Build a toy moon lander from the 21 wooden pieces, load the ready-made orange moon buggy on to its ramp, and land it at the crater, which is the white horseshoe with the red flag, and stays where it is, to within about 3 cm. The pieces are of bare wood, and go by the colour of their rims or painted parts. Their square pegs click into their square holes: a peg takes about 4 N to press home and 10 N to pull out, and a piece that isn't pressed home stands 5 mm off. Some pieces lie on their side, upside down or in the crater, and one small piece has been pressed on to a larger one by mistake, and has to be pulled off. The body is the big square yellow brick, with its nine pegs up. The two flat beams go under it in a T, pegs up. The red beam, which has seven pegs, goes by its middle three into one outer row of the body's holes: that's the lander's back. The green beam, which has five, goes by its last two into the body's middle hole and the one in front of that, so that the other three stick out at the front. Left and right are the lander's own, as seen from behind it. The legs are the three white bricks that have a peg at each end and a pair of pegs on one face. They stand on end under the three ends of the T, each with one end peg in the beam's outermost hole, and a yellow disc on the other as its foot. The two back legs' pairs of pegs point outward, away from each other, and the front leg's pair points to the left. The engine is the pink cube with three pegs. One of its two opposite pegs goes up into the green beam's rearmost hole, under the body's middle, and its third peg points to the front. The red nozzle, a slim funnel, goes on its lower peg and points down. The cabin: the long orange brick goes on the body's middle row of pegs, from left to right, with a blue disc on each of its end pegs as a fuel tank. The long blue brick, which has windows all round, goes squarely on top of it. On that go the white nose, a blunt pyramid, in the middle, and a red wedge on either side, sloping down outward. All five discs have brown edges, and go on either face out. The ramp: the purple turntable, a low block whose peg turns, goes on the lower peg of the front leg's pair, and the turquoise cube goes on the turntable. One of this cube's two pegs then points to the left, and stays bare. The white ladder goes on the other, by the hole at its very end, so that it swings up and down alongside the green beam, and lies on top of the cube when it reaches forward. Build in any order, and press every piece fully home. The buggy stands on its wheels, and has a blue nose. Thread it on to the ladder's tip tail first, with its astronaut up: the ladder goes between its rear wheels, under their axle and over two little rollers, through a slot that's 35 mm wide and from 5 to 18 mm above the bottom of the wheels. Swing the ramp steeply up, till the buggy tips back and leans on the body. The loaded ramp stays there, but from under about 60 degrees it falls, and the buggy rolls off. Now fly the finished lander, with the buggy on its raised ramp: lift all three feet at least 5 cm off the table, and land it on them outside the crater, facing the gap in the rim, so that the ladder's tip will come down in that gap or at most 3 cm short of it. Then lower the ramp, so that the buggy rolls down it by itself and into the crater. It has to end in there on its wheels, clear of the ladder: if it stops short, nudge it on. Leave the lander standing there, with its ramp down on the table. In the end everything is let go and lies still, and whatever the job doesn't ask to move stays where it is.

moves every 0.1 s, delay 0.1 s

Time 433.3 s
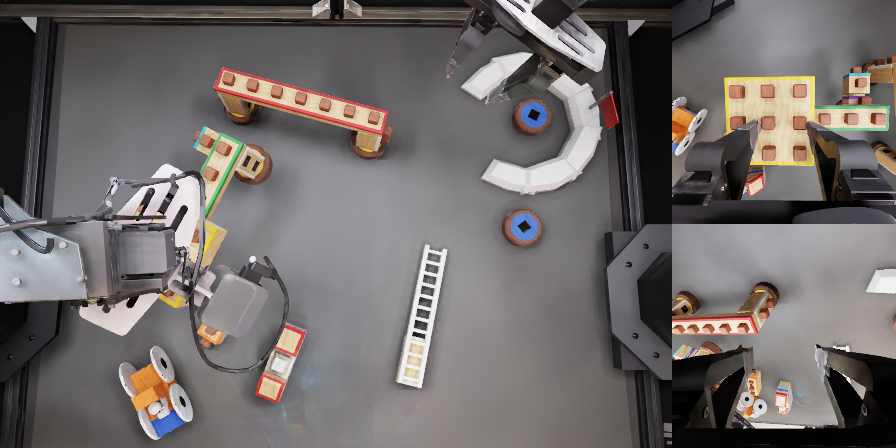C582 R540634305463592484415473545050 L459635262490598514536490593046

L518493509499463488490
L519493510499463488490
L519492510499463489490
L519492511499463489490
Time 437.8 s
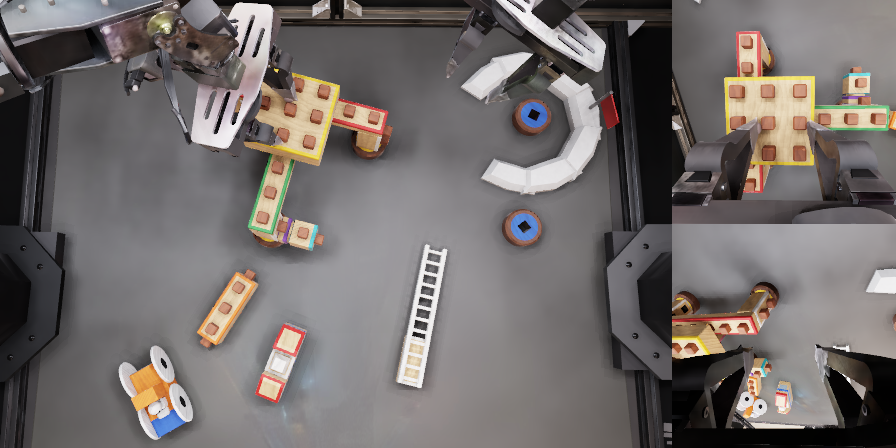C582 R540634305463592484415473545050 L489642296528596497474504404046

L502496500
L501497500
L501497501
L501498500
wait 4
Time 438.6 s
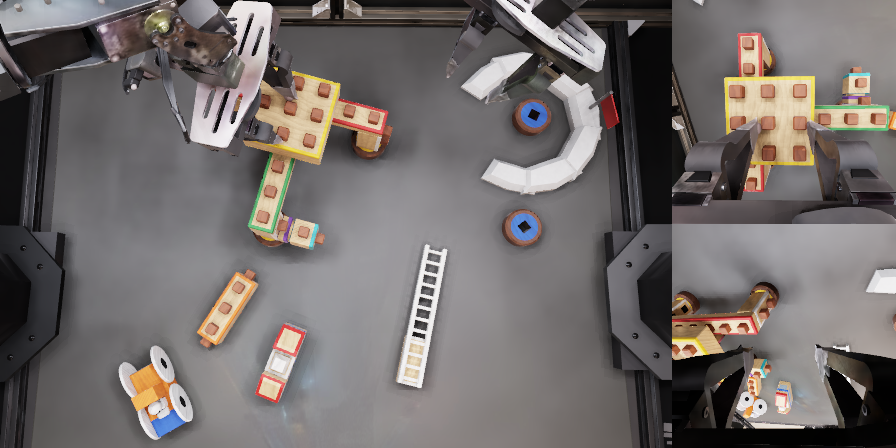C582 R540634305463592484415473545050 L489641296528596497474505404046

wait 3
L500501501
L500500502
hold
hold
L500501500
L500504500500501501490
L500507500
L500509500499501501490
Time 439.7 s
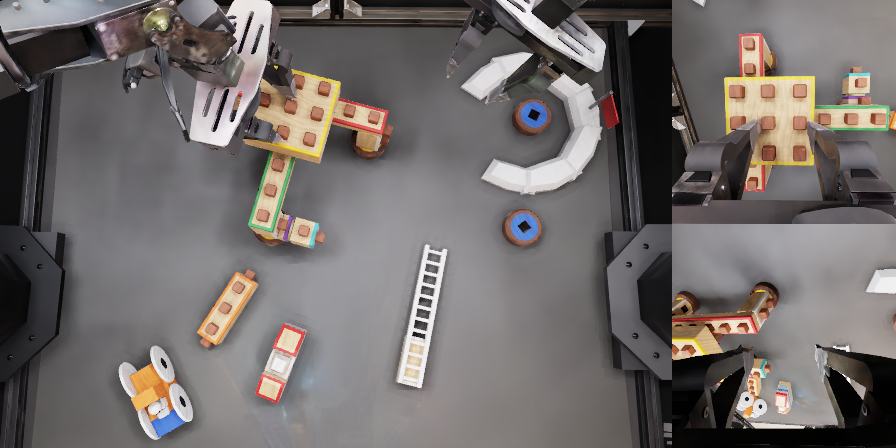C582 R540634305463592484415473545050 L489641297529596498474505404046

L500511500498500502490
L500511499498500502490
L499511499
L499509500
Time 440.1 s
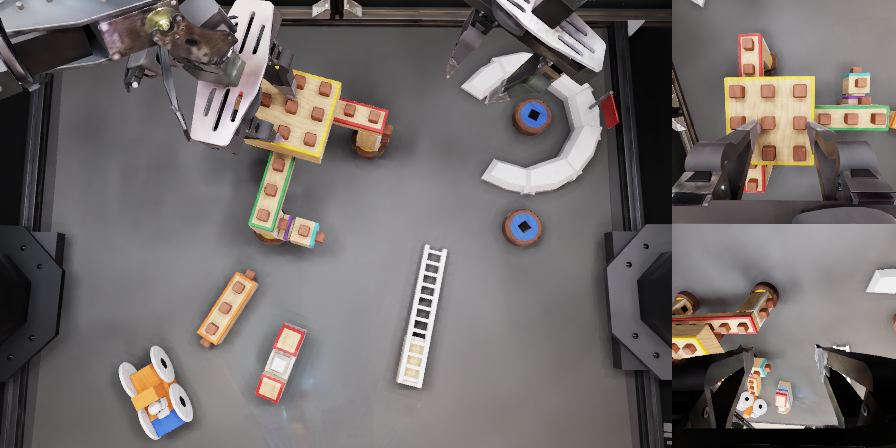C582 R540634305463592484415473545050 L489641297529596497473505404046

L499509500
L499509500
L499509499
L499507499
L499505500
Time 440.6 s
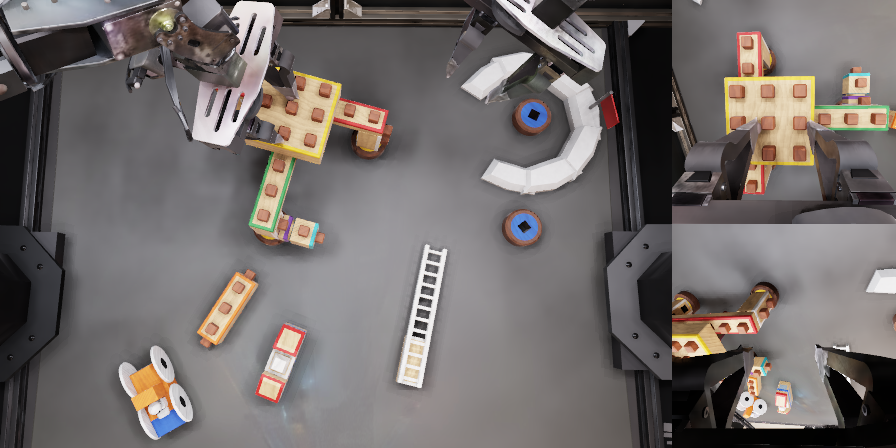C582 R540634305463592484415473545050 L489643297528596497473504404046

L499503500
L499502499
L499502500
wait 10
L497508498499499502490
L493516495497499504490
L493514496498499504490
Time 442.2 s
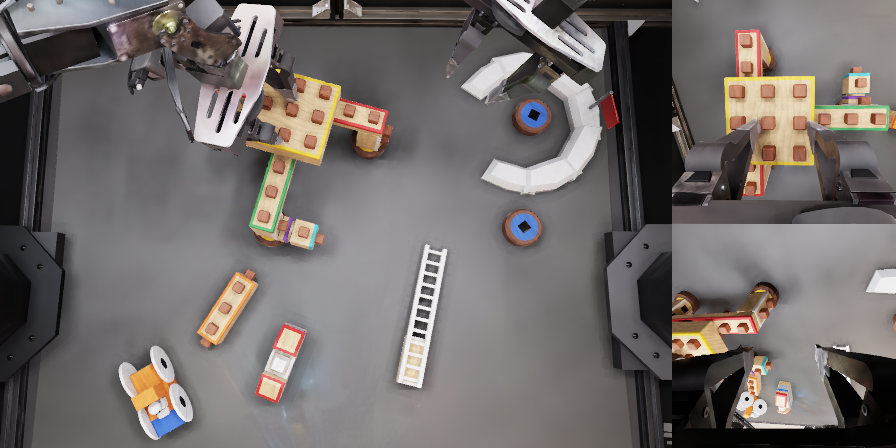C582 R540634305463592484415473545050 L489644297528596496474504404046

L491518495497499505490
L490521494497499505490
L489523494496499506490
L488524495496499506490
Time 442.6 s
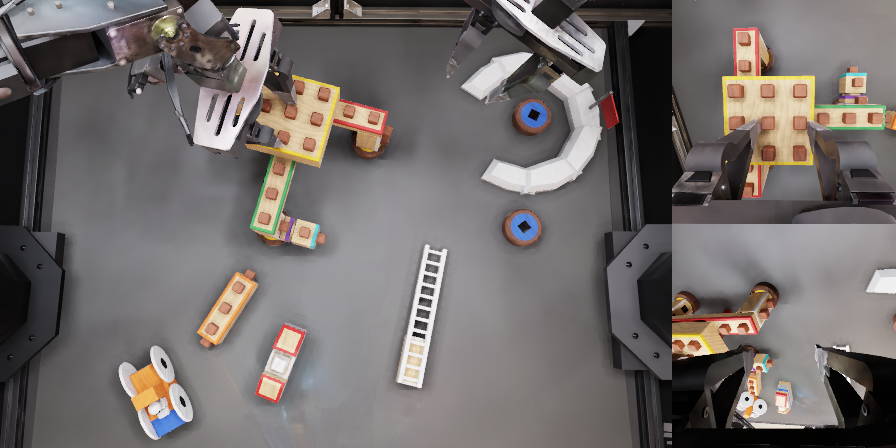C582 R540634305463592484415473545050 L489645296528596496474503403046

L488523495496499507490
L489523494496499507490
L489523495496499507490
L488523495496499507490
L493516497498499504490
L497510499500500502490
L497510499
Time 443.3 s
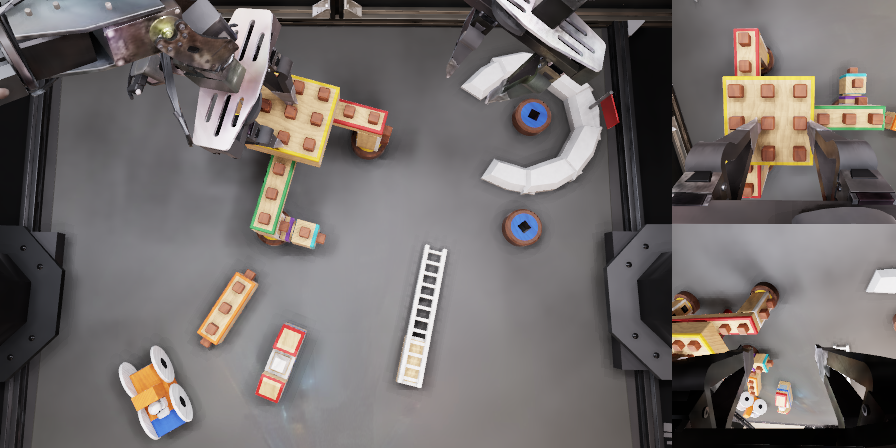C582 R540634305463592484415473545050 L489645296529596496474504403046

L496511498499500503490
L497511499499500503490
L496513499499500503490
L496512499499500503490
L496512499499500503490
L496512499499500503490
L496512499499500503490
L496512499499500503490
L496512498499500503490
L496512499499500503490
L496512498499500503490
L496512498499500503490
L496512499499500503490
L494515498498500505490
L492518496497500507490
L489521496496500509490
L488523495496500511490
L488522495495500509490
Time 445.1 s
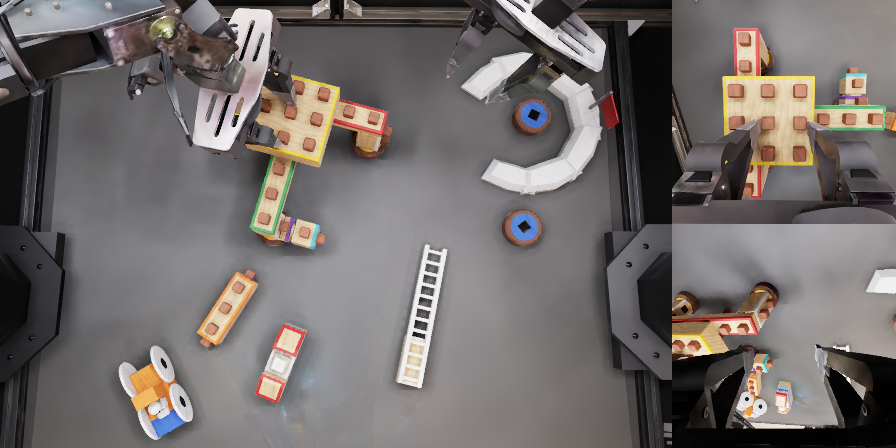C582 R540634305463592484415473545050 L488645296528596495475503403046

L488522496495500507490
L488522495496500506490
L487523495497500506490
L488523494498500507490
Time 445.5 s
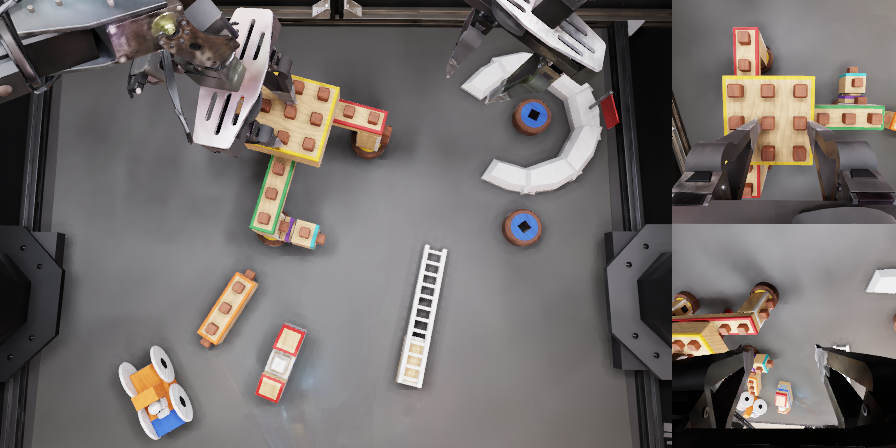C582 R540634305463592484415473545050 L488645296528596495475502403046

L488523494499500508490
L492516496499501506490
L497508499500501503490
L497509499499501503490
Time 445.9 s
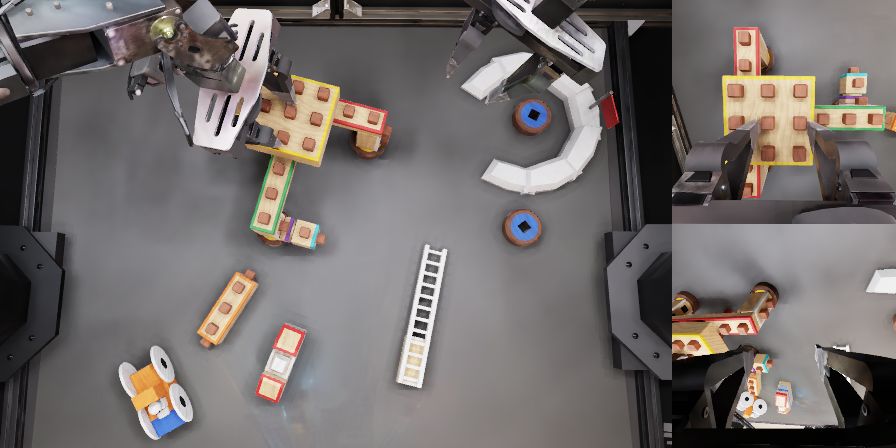C582 R540634305463592484415473545050 L488645296528596496475503403046

L496510499499501503490
L495511499499501504490
L496511498499501504490
L496511498499501504490
L495511498499501504490
L495512498499501504490
L495512498499501504490
L495511498499501504490
L496512499499501504490
L496511499499501503490
L495511499499501504490
L495511499499501504490
L496511499499501503490
L496511499499501504490
L496511499499501504490
L496511498499501504490
L496512498499501504490
L496512498499501504490
L498504501500500501490
L502498502501500499490
L501499502500500500514
L501500501500500500509
L501501501500500500508
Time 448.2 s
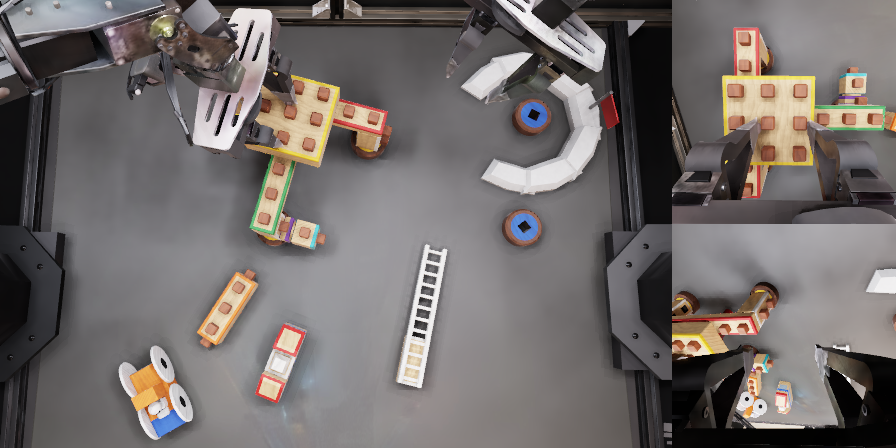C582 R540634305463592484415473545050 L488645296528596495475503403053

hold
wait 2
R504505497500499499506 L499493501
R507509492499498498506 L498487501
R515518485499497495500 L495475503
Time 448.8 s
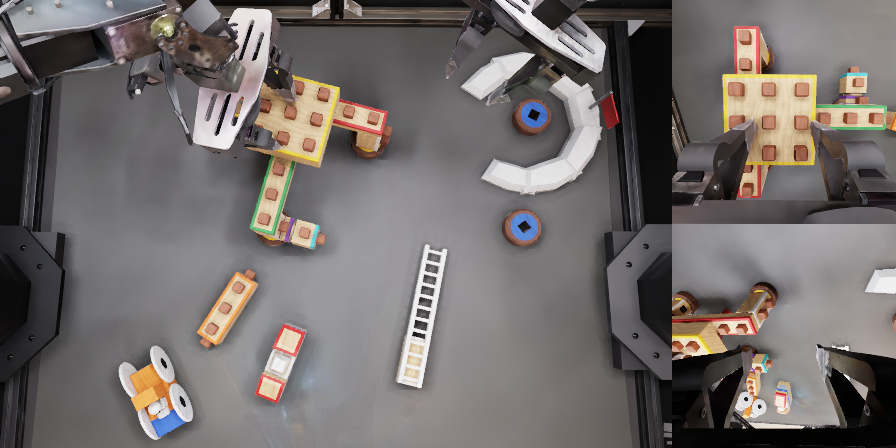C582 R541636304464592483414475544055 L488645296527596495475502403053

R519522479500495494500 L493464503
R522524475500494494500 L494465503
R523525472499493494500 L496472502
R525525473499493493500 L497477501
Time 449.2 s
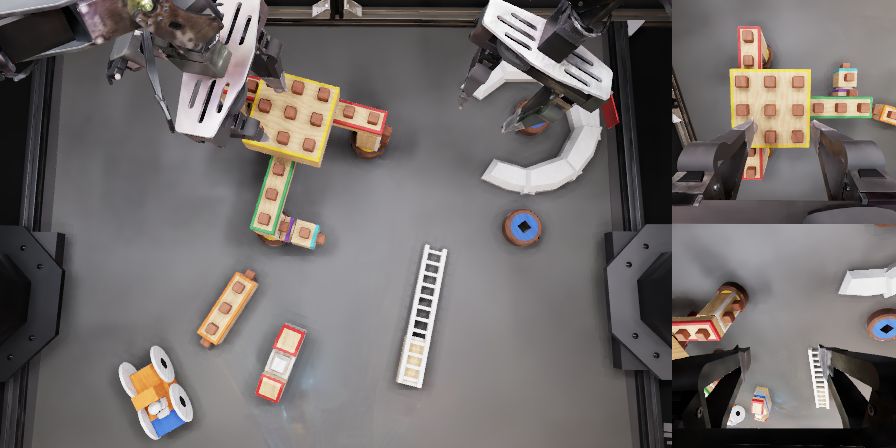C582 R549645296473594480410482539055 L485637297527596494475501403053

R516515482500495495500 L498483501
R517515482500495495500 L500487501
R521519478500494495500 L501488501
R526523474499493494500 L502489501
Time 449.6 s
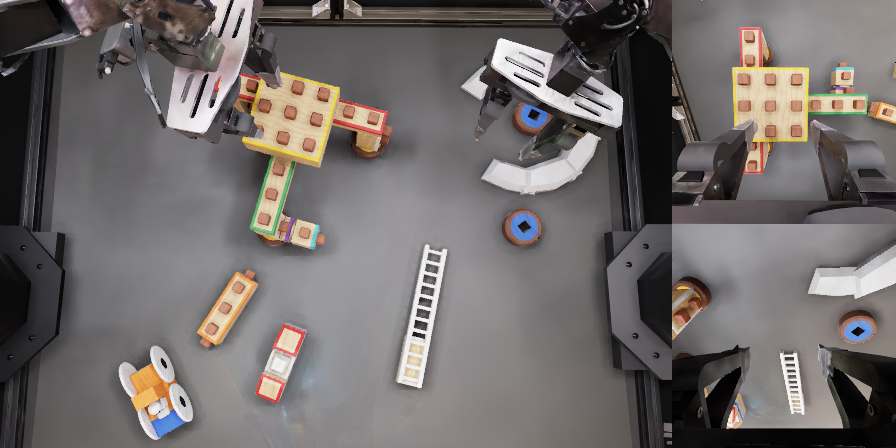C582 R555650291479595478407487535055 L485636297527596494475501403053

R517515481499495496500 L501489501
R519515481499495495500 L501489502
R522518478499494495500 L501492501
R527522474499492494500 L501495501
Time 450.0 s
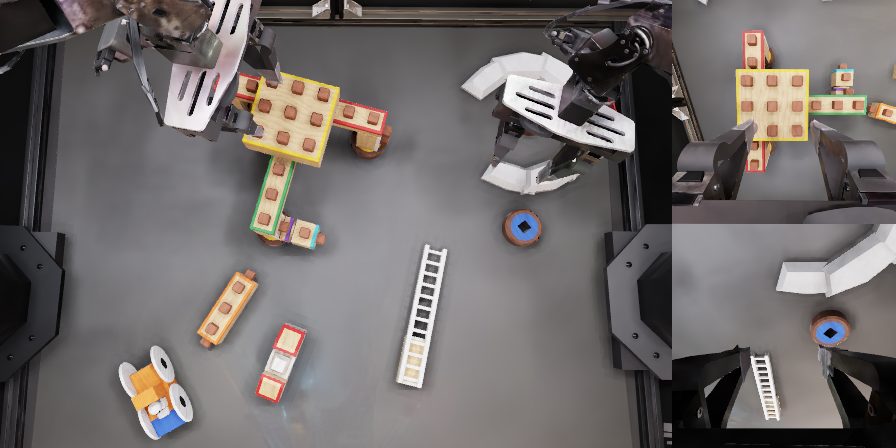C582 R562656284485596476405493529055 L485633297528596495474503403053

R524524475499493494500
R520524478499494495500
R515521482500495496500
R510515487500497498500
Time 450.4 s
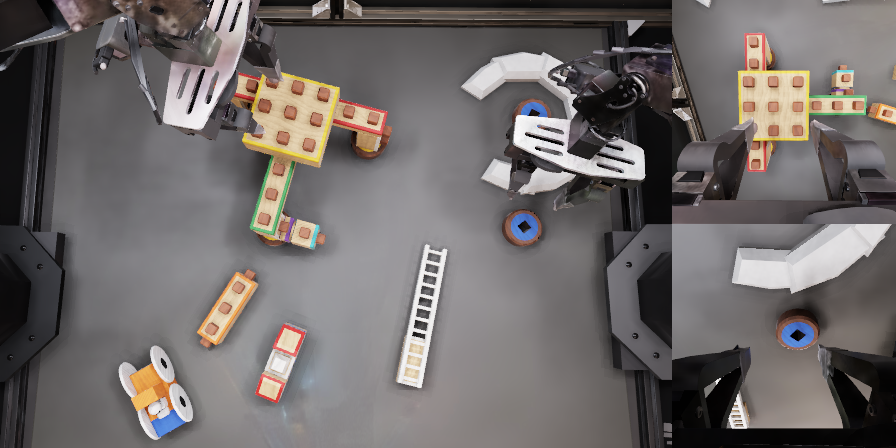C582 R569663277492596475403498523055 L485633297528596495474503403053

R506514491
R503514493
R502515494
R502514493
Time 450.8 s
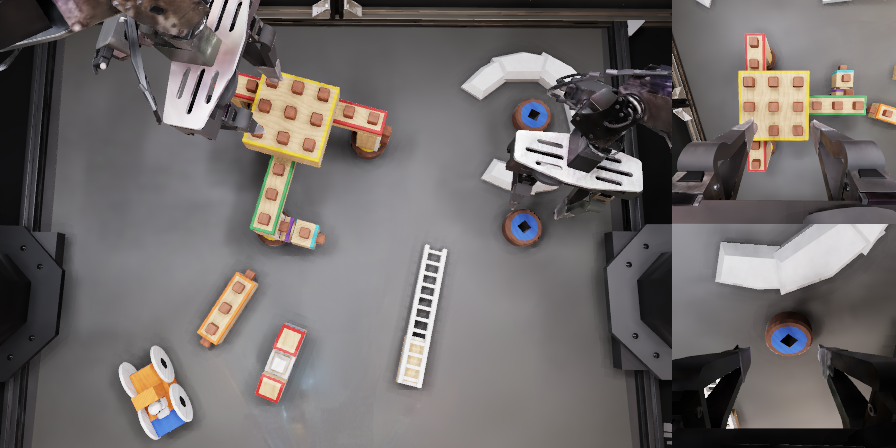C582 R570667276492597476402497522055 L485633297528596495474503403053

R503513493498499498500
R503512493498499498500
R503512493
R503513493
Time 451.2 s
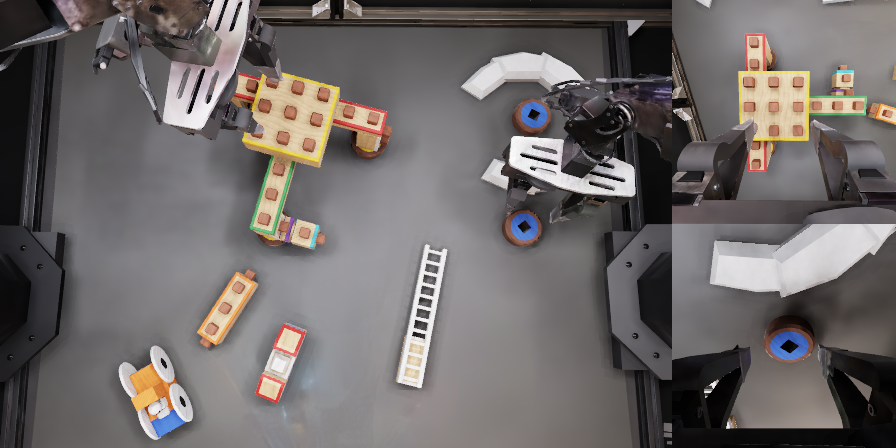C582 R569670275492597476402498522055 L485633297528596495474503403053

R503511494
R503508494
R504505494
R504504495
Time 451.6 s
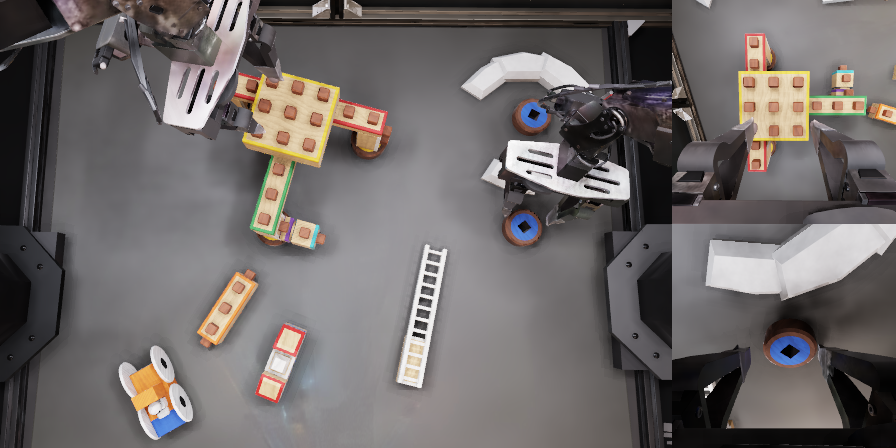C582 R569672275492597476402498522055 L485633297528596495474503403053

R504504495
R504504495
R503503497
R501502498
